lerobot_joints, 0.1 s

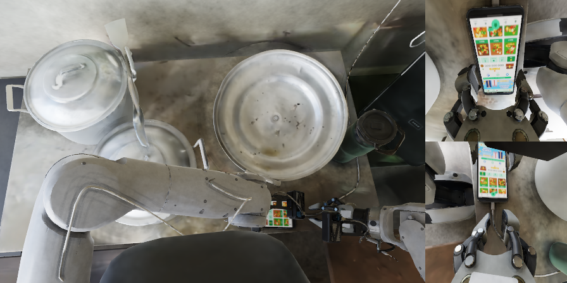R joints -162 -28 148 -124 -76 -57 -15, 231 -295 34, 22 71 -66, 97 -13 19, 24. L joints 154 101 -151 -95 -15 -1 -42, 244 -153 13, -4 -25 -97, -99 13 0, 81. Camera 190 -16 837, 32 -2 -95, -7 -100 0
{"right_j1.pos": -162.2, "right_j2.pos": -28.5, "right_j3.pos": 148.0, "right_j4.pos": -123.5, "right_j5.pos": -75.6, "right_j6.pos": -57.1, "right_j7.pos": -14.7, "right_grip.pos": 20, "left_j1.pos": 153.9, "left_j2.pos": 100.8, "left_j3.pos": -151.4, "left_j4.pos": -94.8, "left_j5.pos": -15.4, "left_j6.pos": -1.4, "left_j7.pos": -42.0, "left_grip.pos": 67}

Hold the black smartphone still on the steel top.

{"right_j1.pos": -169.6, "right_j2.pos": -24.9, "right_j3.pos": 152.2, "right_j4.pos": -122.6, "right_j5.pos": -61.3, "right_j6.pos": -57.3, "right_j7.pos": -6.0, "right_grip.pos": 20, "left_j1.pos": 154.5, "left_j2.pos": 100.9, "left_j3.pos": -151.2, "left_j4.pos": -93.8, "left_j5.pos": -13.2, "left_j6.pos": -3.9, "left_j7.pos": -42.6, "left_grip.pos": 34}
